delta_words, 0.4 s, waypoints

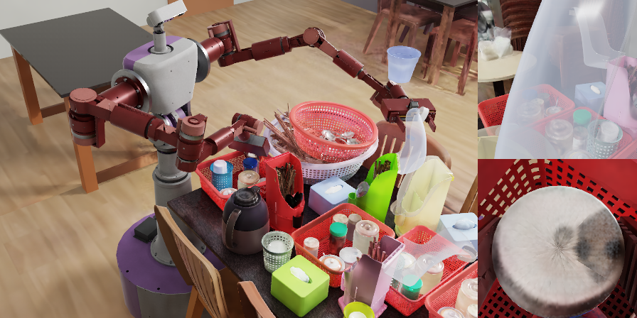R 58 1185 1753, 22 85 48, 92 -1 -40, 47. L 581 877 1462, 3 1 -100, -100 0 -3, 91. Camera 1281, 0 56 83, 100 0 0

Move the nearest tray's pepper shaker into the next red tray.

R right 2 up 80 away 5 tipaway 0 close 6 L left 3 near 3 tipaway 0 open 1
